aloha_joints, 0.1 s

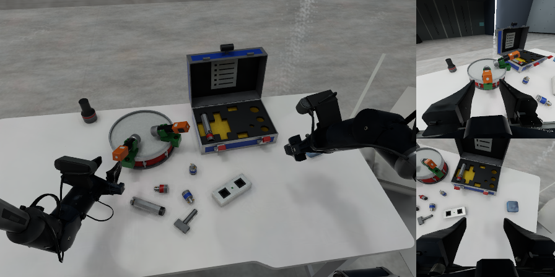R joints -1 68 -50 14 44 -25, 302 -269 203, 54 18 -82, 30 -95 -1, 76. L joints -14 93 -12 6 -63 -1, 329 208 137, 92 -29 -25, -30 -95 0, 49. Camera -107 13 723, 65 -8 -76, -10 -99 2
[-0.251, 1.619, -0.204, 0.101, -1.098, -0.017, 0.49, -0.012, 1.184, -0.870, 0.240, 0.765, -0.435, 0.77]

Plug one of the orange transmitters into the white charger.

[-0.247, 1.658, -0.219, 0.115, -1.123, -0.025, 0.49, -0.012, 1.184, -0.870, 0.240, 0.765, -0.435, 0.78]
